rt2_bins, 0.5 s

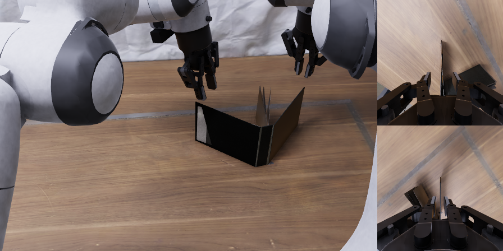R 672 -350 200, 0 0 -100, -63 -77 0, 16. L 642 -115 181, -16 -21 -96, 80 -60 0, 40. Camera -208 4 824, 75 -7 -66, -9 -100 0

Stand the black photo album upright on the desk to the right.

1 128 128 128 128 128 128 208 128 128 128 128 128 128 135
